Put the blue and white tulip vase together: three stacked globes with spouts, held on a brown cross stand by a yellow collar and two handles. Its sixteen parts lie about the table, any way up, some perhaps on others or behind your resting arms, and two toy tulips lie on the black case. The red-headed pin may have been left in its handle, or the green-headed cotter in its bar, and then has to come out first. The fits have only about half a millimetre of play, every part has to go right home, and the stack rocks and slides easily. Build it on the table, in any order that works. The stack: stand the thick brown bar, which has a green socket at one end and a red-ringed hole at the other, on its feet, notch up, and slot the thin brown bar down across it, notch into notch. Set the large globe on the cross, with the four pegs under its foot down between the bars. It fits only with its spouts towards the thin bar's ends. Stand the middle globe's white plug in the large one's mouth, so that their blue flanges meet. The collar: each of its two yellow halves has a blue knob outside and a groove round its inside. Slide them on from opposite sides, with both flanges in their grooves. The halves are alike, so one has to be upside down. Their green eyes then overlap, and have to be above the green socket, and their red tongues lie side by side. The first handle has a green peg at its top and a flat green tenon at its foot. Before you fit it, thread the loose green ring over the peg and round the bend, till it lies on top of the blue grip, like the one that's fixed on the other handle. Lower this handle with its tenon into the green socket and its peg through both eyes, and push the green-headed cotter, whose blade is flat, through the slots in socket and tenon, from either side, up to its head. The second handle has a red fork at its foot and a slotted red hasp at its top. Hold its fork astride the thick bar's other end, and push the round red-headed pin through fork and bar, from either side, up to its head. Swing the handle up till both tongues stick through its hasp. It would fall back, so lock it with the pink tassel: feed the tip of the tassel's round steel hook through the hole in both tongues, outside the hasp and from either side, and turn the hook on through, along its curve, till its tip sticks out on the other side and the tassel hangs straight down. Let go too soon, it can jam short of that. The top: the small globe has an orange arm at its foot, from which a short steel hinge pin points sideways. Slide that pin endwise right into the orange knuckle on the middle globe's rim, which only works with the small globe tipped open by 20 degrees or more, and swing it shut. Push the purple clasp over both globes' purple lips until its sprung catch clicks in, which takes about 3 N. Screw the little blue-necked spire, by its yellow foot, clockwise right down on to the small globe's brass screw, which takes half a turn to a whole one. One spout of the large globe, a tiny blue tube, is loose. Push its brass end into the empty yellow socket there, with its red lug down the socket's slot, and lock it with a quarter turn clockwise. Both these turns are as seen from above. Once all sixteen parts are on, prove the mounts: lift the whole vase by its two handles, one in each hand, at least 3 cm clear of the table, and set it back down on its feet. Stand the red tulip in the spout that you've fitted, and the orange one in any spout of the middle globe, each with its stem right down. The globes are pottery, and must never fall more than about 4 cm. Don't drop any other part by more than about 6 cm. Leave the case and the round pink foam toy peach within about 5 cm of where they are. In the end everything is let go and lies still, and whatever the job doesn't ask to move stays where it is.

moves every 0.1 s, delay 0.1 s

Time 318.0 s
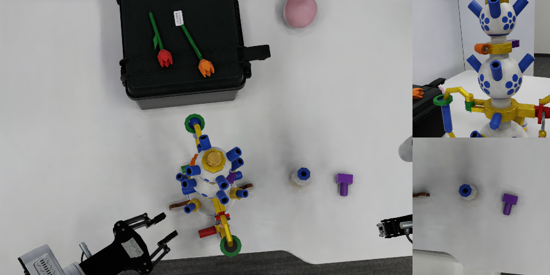C574 R572702271487599500598512515023e620588250 L486704272579527555557503418029e415641193

R486538523497511494500e476548524
R487536519497511495500
R488530515498509496500
R489525515499507497500
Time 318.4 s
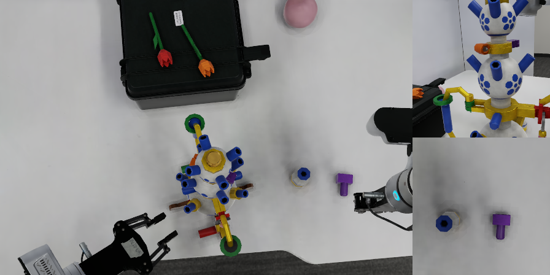C574 R569715280496600499600504499023e612603259 L486704272579527555557503418029e415641193

R492520510499505497500
R494515508499504498500
R496508503e493512501
R498503500e498507498
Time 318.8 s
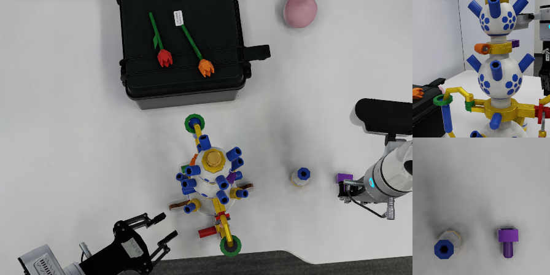C574 R566723285500600499599500490023e604611263 L486704272579527555557503418029e415641193

R501502497
R501501498
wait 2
R502507503
R502514507
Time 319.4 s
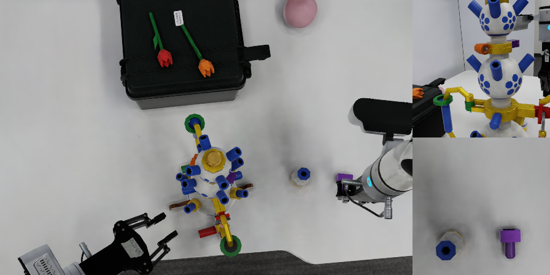C574 R566724286500600499599500490023e603613263 L486704272579527555557503418029e415641193

R501520509501501500500
R500523510
R500524508
R499524506501500500500
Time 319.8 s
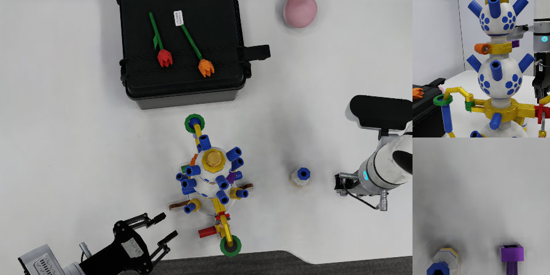C574 R567732290501600500599499490023e600617263 L486704272579527555557503418029e415641193

R498521502
R498518500
R499515499e493514494
R499512498e495513494
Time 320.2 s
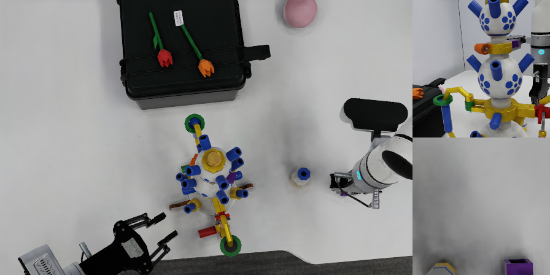C574 R567739292501600501599500490023e596622262 L486704272579527555557503418029e415641193

R500507497
R500503497
R499501500500500500477
R499501500500500500477
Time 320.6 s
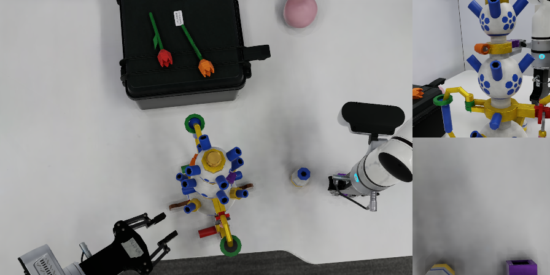C574 R567742291501600501599499490023e595625261 L486704272579527555557503418029e415641193

R500500500500500500487
R500500500500501500487
R500500500500501500488
hold
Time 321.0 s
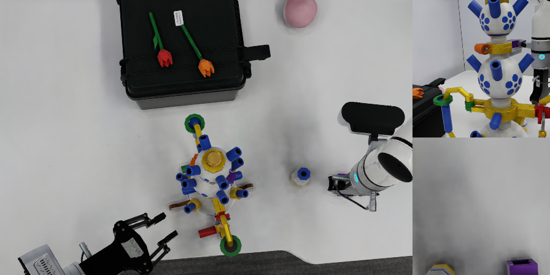C574 R567742291501600501599499489014e595625261 L486704272579527555557503418029e415641193

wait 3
R499490500500499500490
R498480500
R494471501500493500490
R491467500501488500490
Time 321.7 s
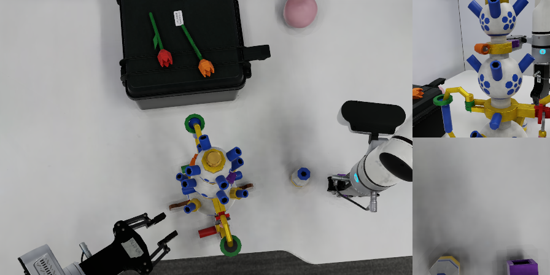C574 R565737290500600500600500491013e597622262 L486704272579527555557503418029e415641193

R483464499501483500490
R481464498501479500490
R477464497500477500490
R477465496500478499490
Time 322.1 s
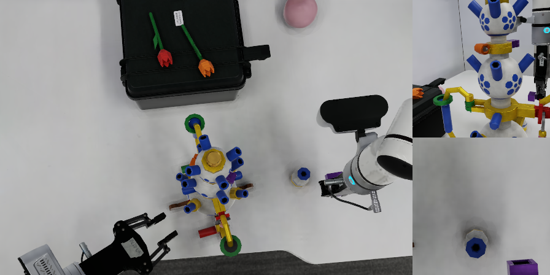C574 R558723288500600500599500517013e598614265 L486704272579527555557503418029e415641193

R476465497501478500490e494486509
R475465496501477500490e493487508
R478467494500477499490
R476467494500477500490
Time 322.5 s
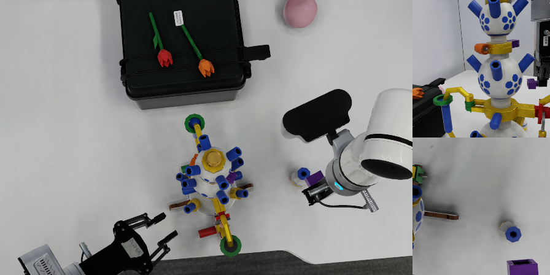C574 R548709285500600500588500548013e595608269 L486704272579527555557503418029e415641193

R476466496501477500490
R476466495501477500490
R476466496501478500490
R476467495500479500490
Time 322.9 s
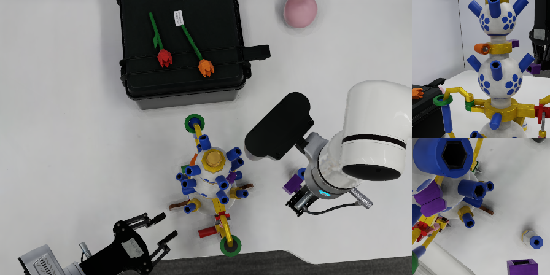C574 R538696282500600500568500574013e589600273 L486704272579527555557503418029e415641193

R477470496500480499490
R478474497501482500490
R479479499500486500490e482494505
R480483500500489500490e481497504
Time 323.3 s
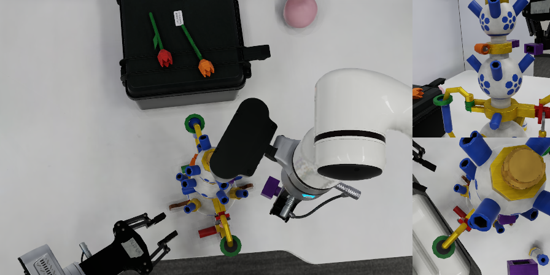C574 R529684280499600501545500589013e581594276 L486704272579527555557503418029e415641193

R482492502500494499490
R483497504
R490499503
R496500500
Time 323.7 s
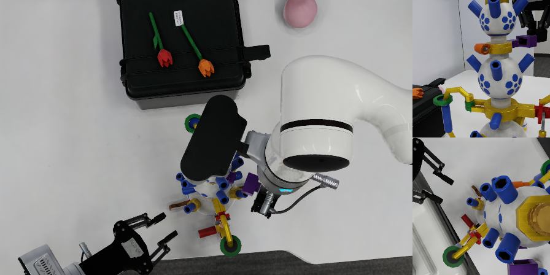C574 R522681281500600501539499592013e575593277 L486704272579527555557503418029e415641193

hold
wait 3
L501496504501504500500
L503493507502508501500
L505487511504513502500
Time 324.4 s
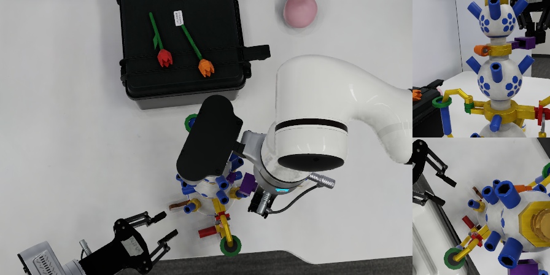C574 R522681281500600501539499592013e574593277 L487703273581527553554503416029e414640196

L507484512506517503500
L507480516507520504500
L507479517507522505500
L506477518506523507500
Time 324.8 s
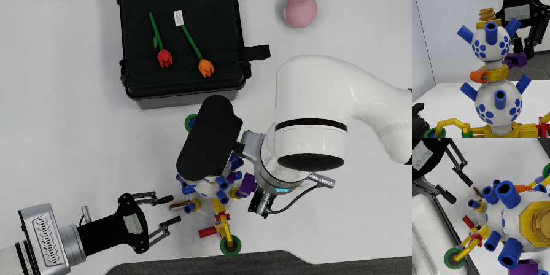C574 R522681281500600501539499592013e574593277 L489696279590528533531512406029e408637212

L505476517504523508500
L503474518503522510500e505474556
L501474518502521511500e510471554
L499471517502519513512
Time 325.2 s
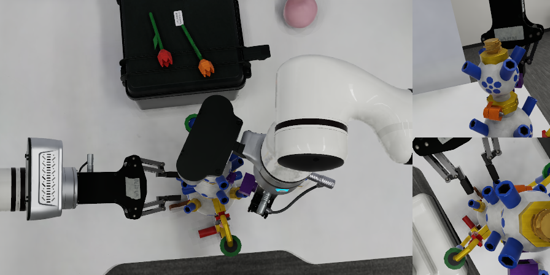C574 R522681281500600501539499592013e574593277 L490686286592538505499516401029e408627236

L498469517500517515512
L498466516500514515507
L498465514499512515500
L498466510499510513500
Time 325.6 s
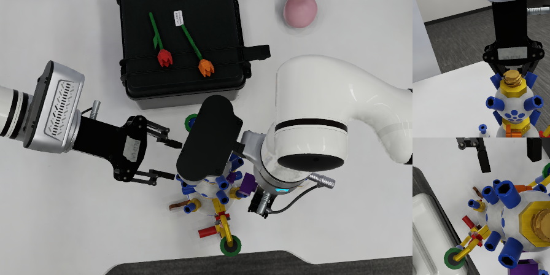C574 R522681281500600501539499592013e574593277 L490675291584553487477512403040e412613253

L499467507499508512500
L498473504499505511500
L499476504499504509500
L498483503499503507500e516487509
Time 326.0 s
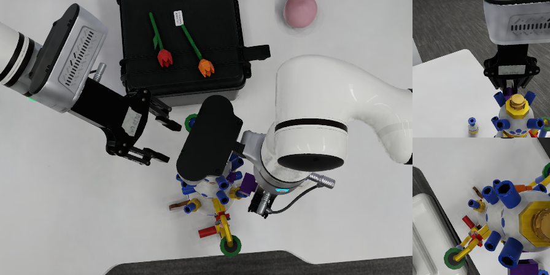C574 R522681281500600501539499592013e574593277 L489661295570567476465503406040e420598264

L500486502499503505500
L500494500500502503500
L501497500
hold
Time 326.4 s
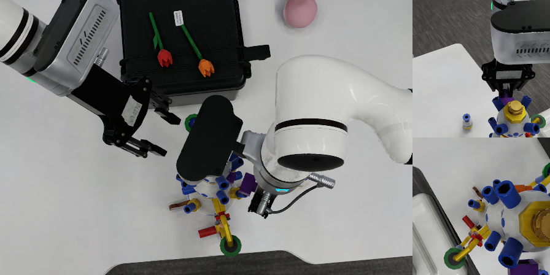C574 R522681281500600501539499592013e574593277 L489656295565571473462500408040e425594266

hold
hold
L506502498
L512504496
L518505492
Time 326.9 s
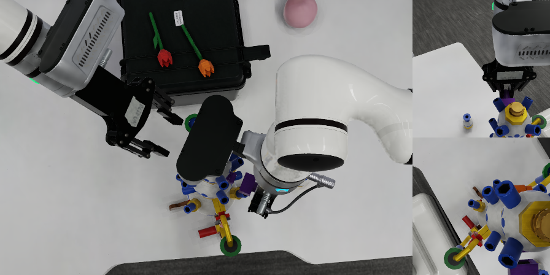C574 R522681281500600501539499592013e574593277 L490657295565571473462500408040e425594266

L522506490
L521509489
L519511490
L515512492
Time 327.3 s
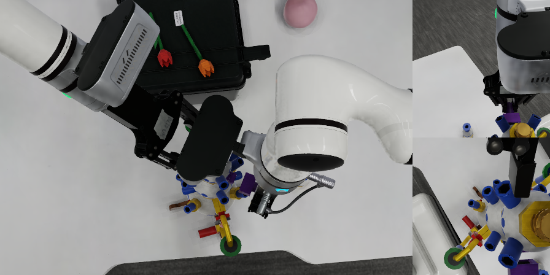C574 R522681281500600501539499592013e574593277 L499660291565571473462500408040e424596266

L513511494
L509510495
L507508496
L504505498
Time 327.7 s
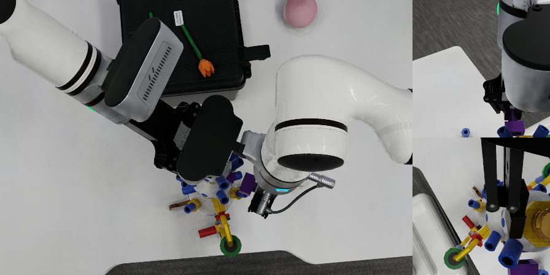C574 R522681281500600501539499592013e574593277 L504664289565571473462500408040e425598266

L501502499
L500501499499500500460
L500501499499500500460
L500500499500500500471
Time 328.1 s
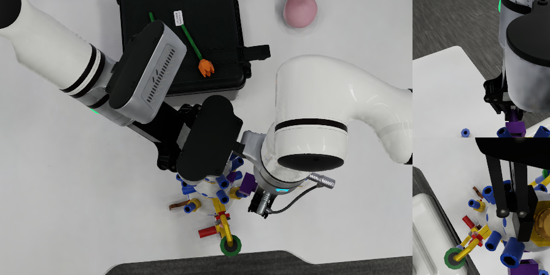C574 R522681281500600501539499592013e574593277 L504664289565571473462500407030e425599266

L500500499500500500471
L500501500500500500471
hold
hold
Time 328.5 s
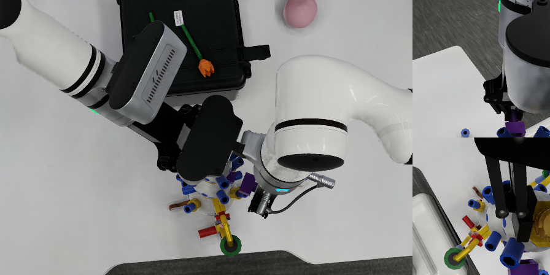C574 R522681281500600501539499592013e574593277 L504664289565571473462500407030e425599266

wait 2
R497500502
R493499504500501499490
R494499502
R498500500
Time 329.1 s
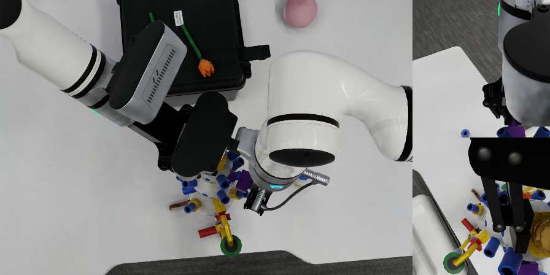C574 R520681282501600501539499592013e572593277 L504664289565571473462500407030e425599266

R500500500
R498500501
R497500502
R497500502
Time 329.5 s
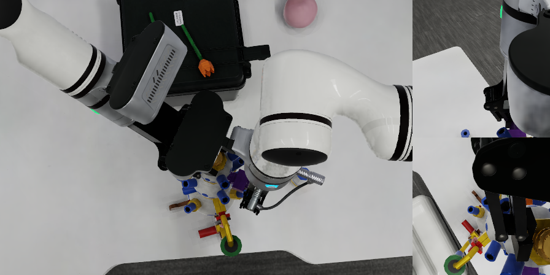C574 R519681283501600501539499592013e571593277 L504664289565571473462500407030e425599266

R498500501
hold
hold
hold
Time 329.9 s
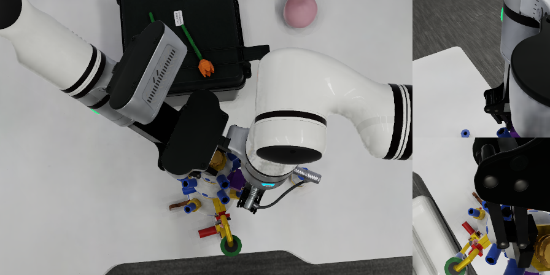C574 R518681283501600501539499592013e570593277 L504664289565571473462500407030e425599266

R498500501
R497500502
R495500502
R494500503
R494500503
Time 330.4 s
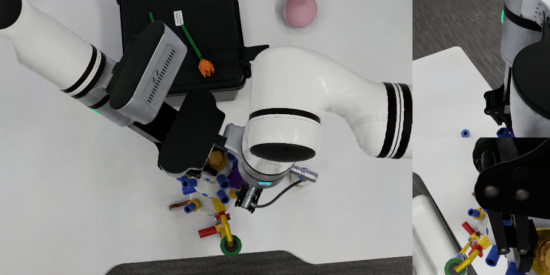C574 R518681283502600500539499592013e569593277 L504664289565571473462500407030e425599266

R493500503
R494500503
R495500502
R497500502
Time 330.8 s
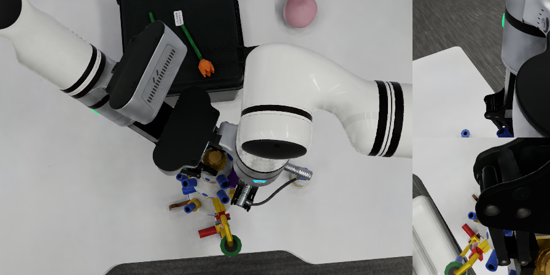C574 R517681284502600500539499592013e567593277 L504664289565571473462500407030e425599266

R497500501
R497500501
R497500501
R497500501
R498500501
R498500501
R498500501
R498500501
R498500501
R498500501
R497500502
R496500502
R496500502
R496499502
R496499502
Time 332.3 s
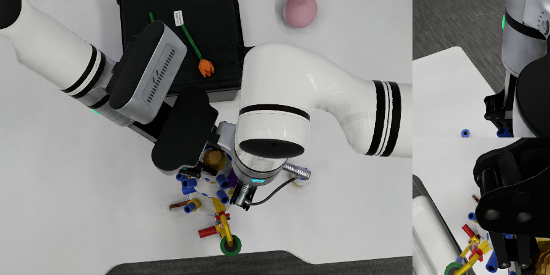C574 R516681284502600500539499592013e567593277 L504664289565571473462500407030e425599266

R496499502
R496499502
R496499502
R496499502
R496499502
R496499502
R496499502
R496499502
R496499502
R496499502
R498500501
R501500500500500500490
R500500500500500500514
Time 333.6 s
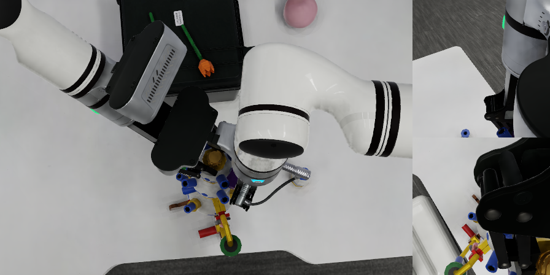C574 R516681284502600500539499592013e567593277 L504664289565571473462500407030e425599266

R500500501500500500512
R500500501500500500509
R502500499
R502500499
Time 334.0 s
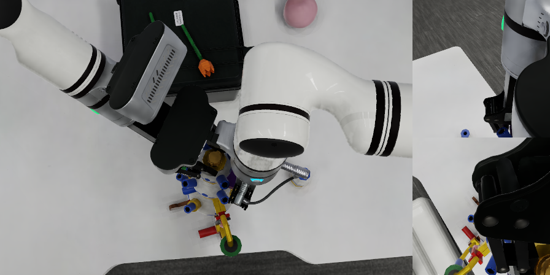C574 R516681284501600500539499592024e567593277 L504664289565571473462500408030e425599266

R502500499
R502500499
R502500499
R502500499
R502493499
R502487499
R500480501
R501477501
R501485501 L500500500500500500514
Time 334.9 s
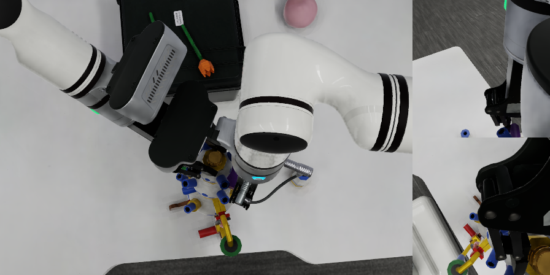C574 R516677283502600500539499592024e567591278 L504664289565571473462500408030e425599266

R501494501 L500500500500500500512
L500500500500500500510
L502497500
L502497500
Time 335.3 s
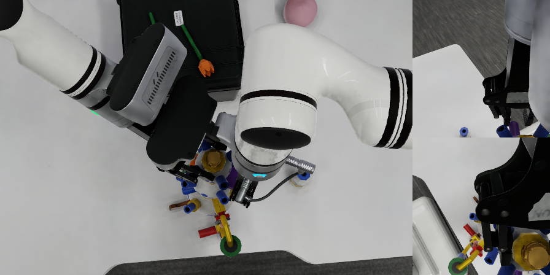C574 R516673284502600500539499592024e567588277 L504665289564571473462499408040e425599266

L501498501
L501498501
L501498501
L501498500
L497493503
L493488505
L489484507
L487482507
L492488506
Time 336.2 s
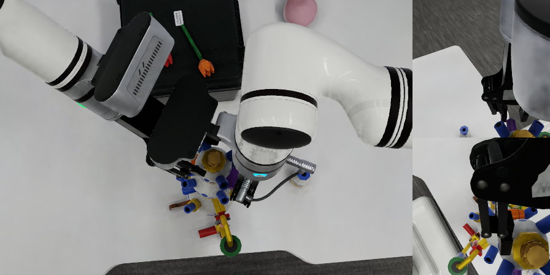C574 R516673284502600500539499592024e567588277 L500661290565571473462499408040e424597266

L499494503
L502497500
L502497500
L502498500
L501498501
L501498501
L501498501
L502498500
L502498500
L502498500
L501498500
L501498500
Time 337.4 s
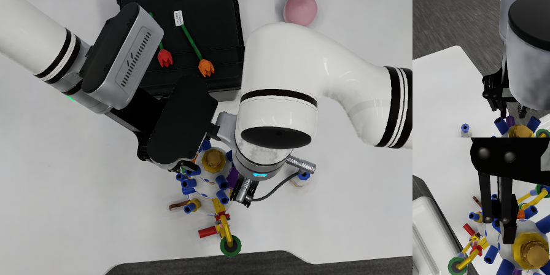C574 R516673284502600500539499592024e567588277 L499659291565571473462499408040e424596266

L501498501
L501498502
L501498502
L501498501
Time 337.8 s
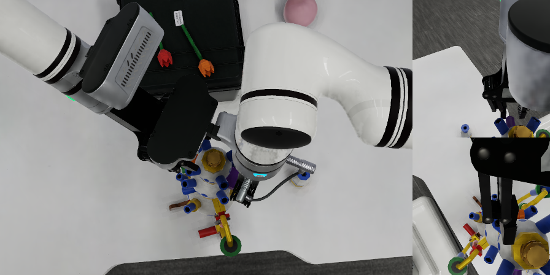C574 R516673284502600500539499592024e567588277 L499659291565571473462499408040e424596266

L501498500
L501498500
R508502502500502501500 L501498500
R515504504501504503500 L501498500
R526512507501508504500
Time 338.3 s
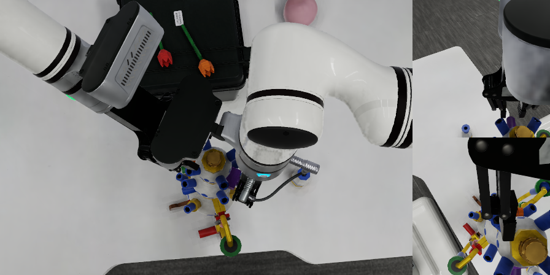C574 R518674284501600500541499591024e570589277 L499659291565571473462499407040e424596266

R533518508501509505500
R538531509501512504500
R538541508501514503500
R535548506500514502500
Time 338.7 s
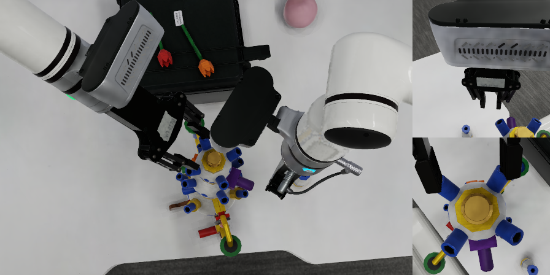C574 R530683288495600503553500585024e585594275 L499659291565571473462500408040e424596266

R532550505499513501500e523536485
R527551505498512499517e513537486
R523552502497512498517
R517547500498510498511
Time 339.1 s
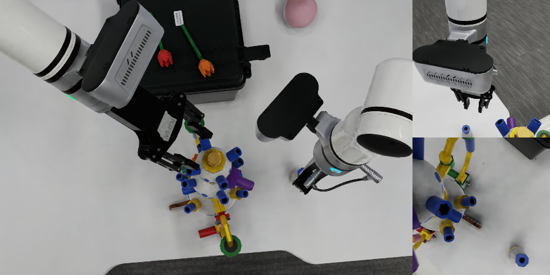C574 R542702292496600503567500574034e593607270 L499659291565571473462500408040e424596266

R514542500498508498500
R510535500498506499500
R509531500499505499500
R506524499499504499500
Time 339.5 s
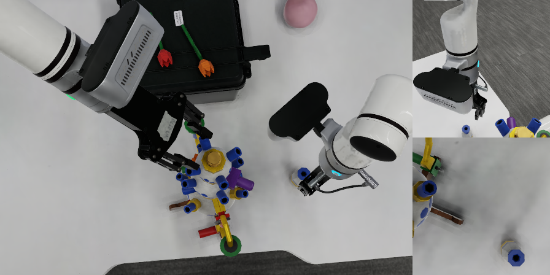C574 R548717293499600501575500566040e592615268 L499659291565571473462500408040e424596266

R505519498499503499500
R501511499
R500505499
R499502499
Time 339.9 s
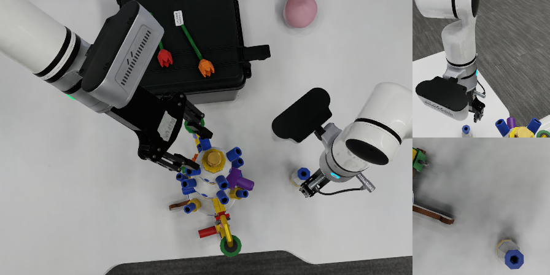C574 R550723293500600501577499563040e591619267 L499659291565571473462500408040e424596266

hold
hold
R497507503
R495514506
R492520508
